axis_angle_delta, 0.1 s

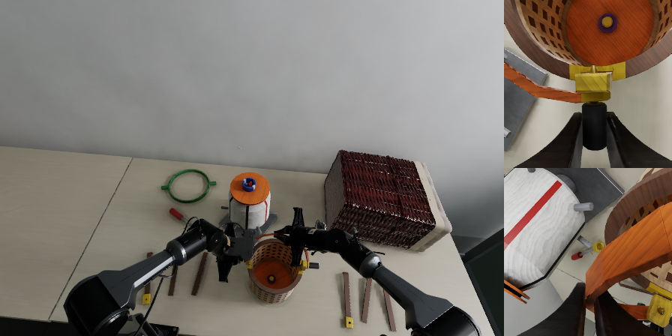R 285 -46 208, 37 65 -67, -89 2 -46, 6. L 221 79 164, 15 -33 -93, -99 3 -17, 16. Camera -111 36 962, 66 2 -75, 6 -100 3

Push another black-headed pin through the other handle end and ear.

right position: 0.0 0.0 0.1; rotation: 0.80 0.12 -0.58 0.2; gripper: 0.0
left position: 0.0 -0.8 0.1; rotation: -0.97 0.06 0.23 0.3; gripper: 0.0
